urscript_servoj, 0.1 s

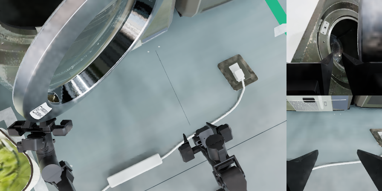R joints -1 42 28 -28 -1 -1, 256 -206 132, 75 0 -66, 1 -100 0, 86. L joints 9 107 66 77 22 -33, 509 225 384, 80 -25 55, -44 -86 25, 18. Camera 165 44 1544, 20 -10 -98, -44 -90 0
servoj([-0.0122, 0.7261, 0.4924, -0.4808, -0.0118, -0.0095]) # right
rq_move(0) # right
servoj([0.1646, 1.8669, 1.1506, 1.3506, 0.3922, -0.5774]) # left
rq_move(201) # left

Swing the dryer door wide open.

servoj([0.1339, 1.8746, 1.2100, 1.3020, 0.4101, -0.5907]) # left
rq_move(240) # left
